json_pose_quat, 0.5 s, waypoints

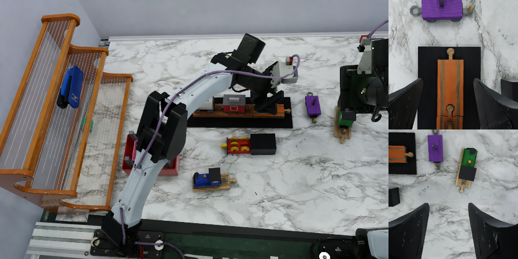R 330 -270 200, 64 3 -77, 5 -100 -1, 55. L 430 -103 66, 1 -77 -63, -100 -1 0, 70. Camera -128 5 865, 49 14 -86, 8 -99 -12
{"right": {"position": [0.330, -0.270, 0.200], "rotation": [0.011, -0.940, -0.020, -0.341], "gripper": 0.055}, "left": {"position": [0.430, -0.103, 0.066], "rotation": [0.300, 0.642, -0.636, 0.305], "gripper": 0.070}}

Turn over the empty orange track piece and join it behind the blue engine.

{"right": {"position": [0.327, -0.273, 0.196], "rotation": [0.007, -0.944, -0.017, -0.330], "gripper": 0.056}, "left": {"position": [0.428, -0.111, 0.035], "rotation": [0.306, 0.645, -0.633, 0.300]}}
